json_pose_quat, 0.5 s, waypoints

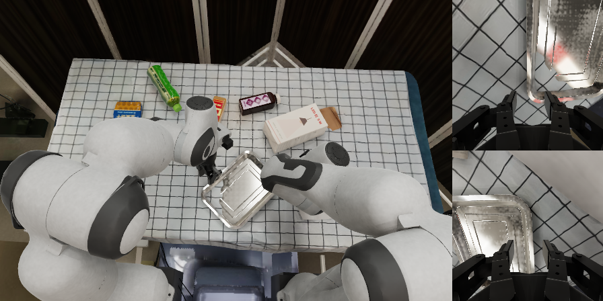R 316 -159 86, -1 29 -96, -72 -67 -20, 39. L 354 80 86, -28 -1 -96, -67 -72 20, 38. Camera 5 -9 1133, 39 2 -92, 5 -100 -1
{"right": {"position": [0.316, -0.159, 0.086], "rotation": [0.135, -0.911, 0.385, 0.060], "gripper": 0.039}, "left": {"position": [0.354, 0.080, 0.086], "rotation": [0.056, 0.919, -0.370, -0.128], "gripper": 0.038}}

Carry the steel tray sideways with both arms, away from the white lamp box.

{"right": {"position": [0.323, -0.159, 0.079], "rotation": [0.131, -0.917, 0.371, 0.057]}, "left": {"position": [0.359, 0.072, 0.078], "rotation": [0.054, 0.925, -0.353, -0.129]}}
